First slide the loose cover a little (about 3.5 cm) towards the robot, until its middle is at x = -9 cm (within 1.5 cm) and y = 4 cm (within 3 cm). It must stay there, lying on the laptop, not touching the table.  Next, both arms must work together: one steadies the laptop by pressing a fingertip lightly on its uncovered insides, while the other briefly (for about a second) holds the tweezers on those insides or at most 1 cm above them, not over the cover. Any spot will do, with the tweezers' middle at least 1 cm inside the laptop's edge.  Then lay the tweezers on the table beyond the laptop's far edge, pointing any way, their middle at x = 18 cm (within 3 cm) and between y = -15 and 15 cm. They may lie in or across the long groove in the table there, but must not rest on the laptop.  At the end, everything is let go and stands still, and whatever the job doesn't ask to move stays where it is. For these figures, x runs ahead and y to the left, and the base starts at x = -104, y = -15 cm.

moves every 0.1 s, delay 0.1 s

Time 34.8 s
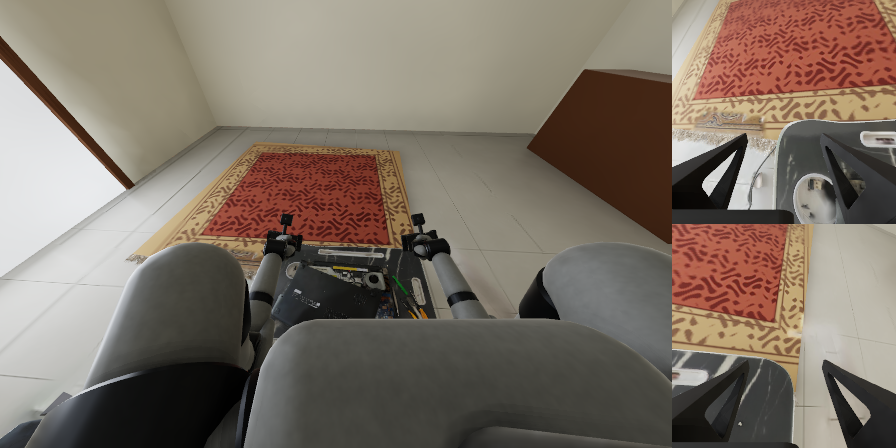C545 R590658386514567573597477503089e579604269 L450659385490567573598519497089e459604269

B519504500
B519504500
B519504500
B519504500
B519504500
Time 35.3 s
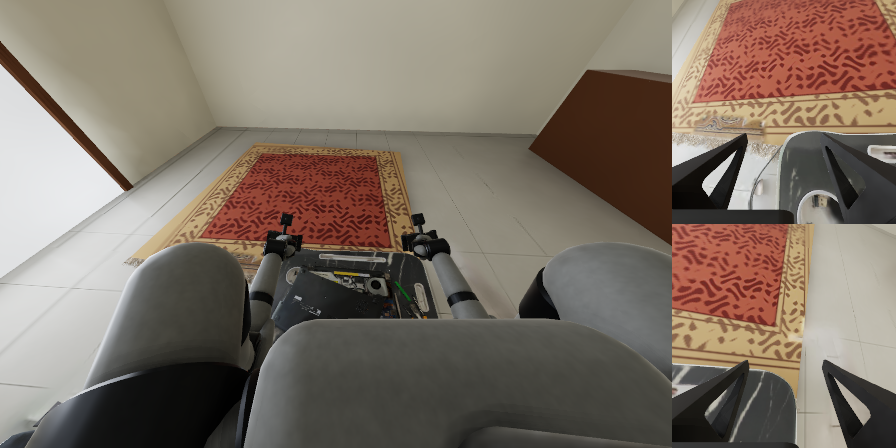C545 R590658386514567573597477503089e579604269 L450659385490567573598519497089e459604269

B519504500
B514503500
B509502500
hold
hold
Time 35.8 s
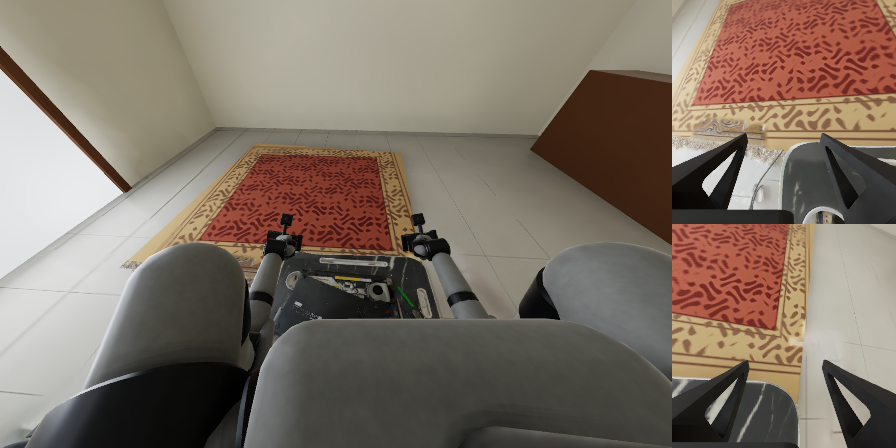C545 R590658386514567573597477503089e579604269 L450659385490567573598519497089e459604269

hold
hold
R496501487498500501460 L511503491496502499460
R492502475496501502460 L522505482491503499460
R490504465494501503460 L531507477489505498460
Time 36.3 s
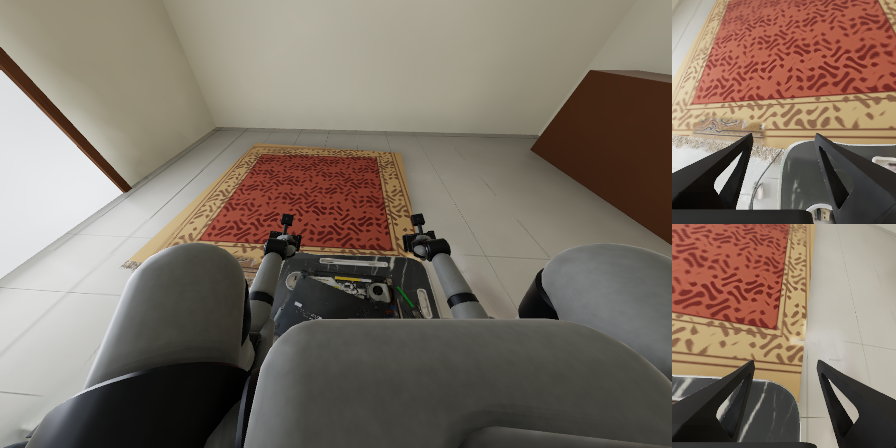C545 R589658385513568573598478503076e579604268 L451659385490568572598519496075e459604269

R490507461493501502460 L529509475488504498460
R490506462494501502475 L526509474488504499460
R492505474496501501491e491507480 L518505483492503499476
R492505473495501502500e490507480 L519505483492503499500
R491503469495501503500 L523507478489504499500
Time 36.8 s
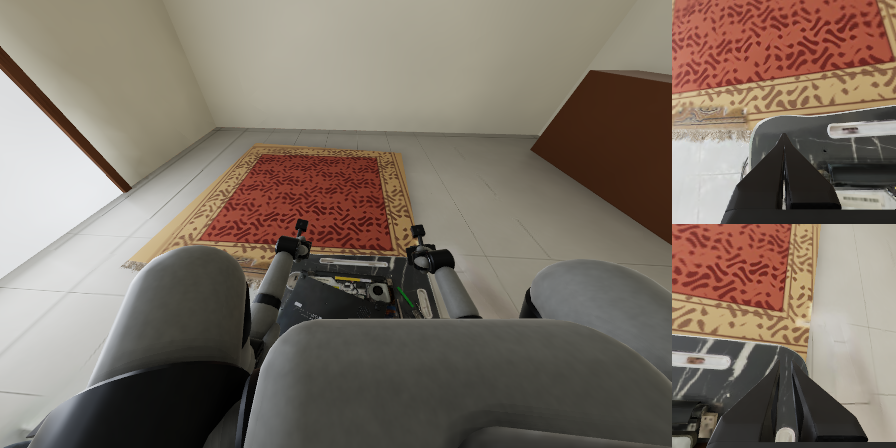C545 R584660367512575565598481503014e578608255 L467662374498581558598513485000e460605266

R488503465495501503500 L530507476488505498500
R493505473495501502500 L520504484492503498500e508503499
R494504473495501502500 L520503485493502498500e510503499
R492502469495501502500 L527504481491504498500
R491501465495501502500e489503474 L532507475488505498500
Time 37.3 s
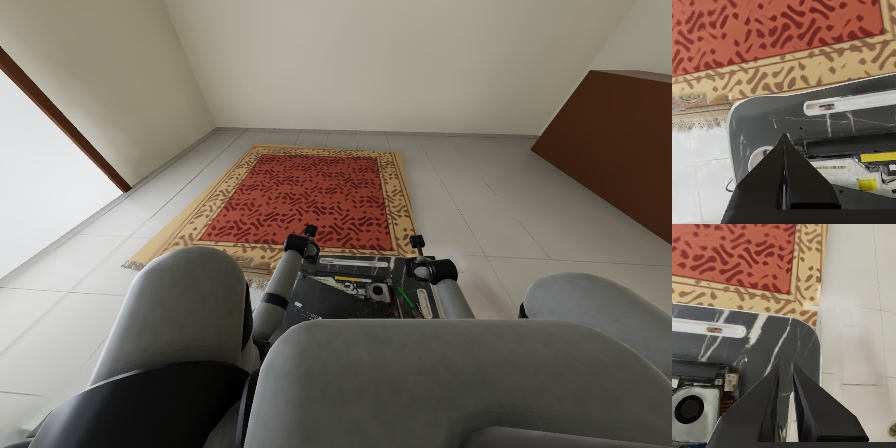C545 R579661353509581559599487503014e575610245 L477665364502590544597508478000e463606266

R494506472495501502500e490502480 L522504484492503498500
R493505472495501502500 L517502488494502499500
R491502469495501503500 L517503486493502499500
R489500465495501503500 L522504484492503498500
R493505472495501502500 L515503489494502499500
